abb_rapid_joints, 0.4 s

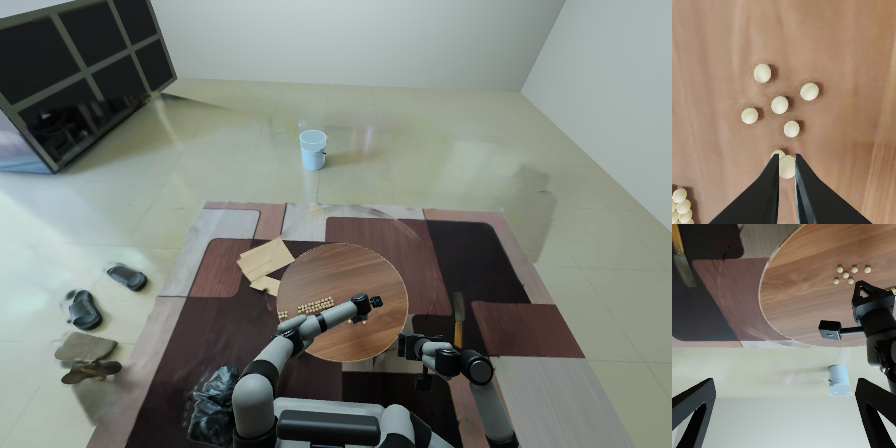R joints 49 77 111 -141 19 -68 -90, 278 -256 335, 57 -2 -82, 1 100 -2, 89. L joints -42 -8 -59 -70 -6 76 -41, 476 -93 60, 11 -9 -99, -93 -37 -6, 10. Camera -82 5 1218, 69 1 -72, 6 -100 4
T_ROB_R: MoveAbsJ [49.3,76.6,111.4,-141.3,18.8,-67.9,-89.6], vmax, fine, tool0;
T_ROB_R: g_MoveTo 89.1;
T_ROB_L: MoveAbsJ [-42.5,-7.5,-58.6,-69.6,-5.5,76.3,-41.4], vmax, fine, tool0;
T_ROB_L: g_MoveTo 9.5;

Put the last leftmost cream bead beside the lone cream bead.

T_ROB_R: g_MoveTo 89.0;
T_ROB_L: MoveAbsJ [-41.1,-20.3,-56.8,-54.7,-6.4,73.7,-35.1], vmax, fine, tool0;
T_ROB_L: g_MoveTo 2.5;
